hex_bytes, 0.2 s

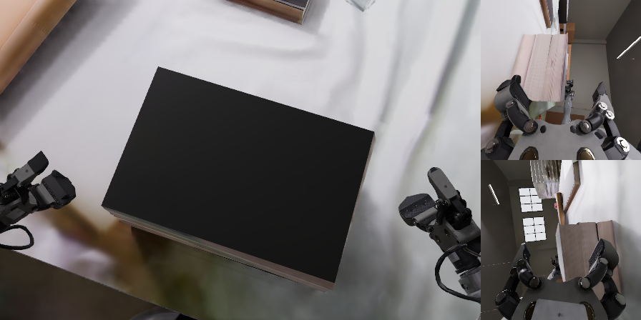R 280 687 144, -45 16 88, 8 99 -14, 120. L -288 695 168, 76 12 64, 8 -99 8, 120. Camera 877, 0 97 25, 100 0 0

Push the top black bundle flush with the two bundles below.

7FF7ED7C87FD81D80300782281A80280083280601A
